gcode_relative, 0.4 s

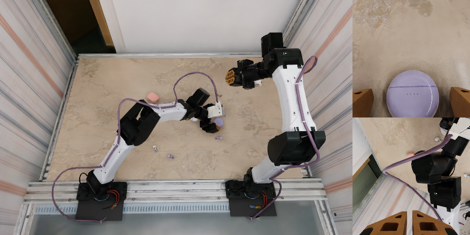R 341 -198 301, 31 62 -73, -91 -4 -42, 3. L 316 -200 19, -2 -77 -63, -100 3 -1, 71. Camera -174 0 939, 49 0 -87, -1 -100 0

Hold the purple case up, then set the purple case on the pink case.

T1 G91 G1 X0.0 Y0.0 Z0.0 A0.0 B0.0 C0.0 S2.2
T2 G91 G1 X0.0 Y-0.5 Z-0.2 A0.0 B0.0 C0.0 S69.7
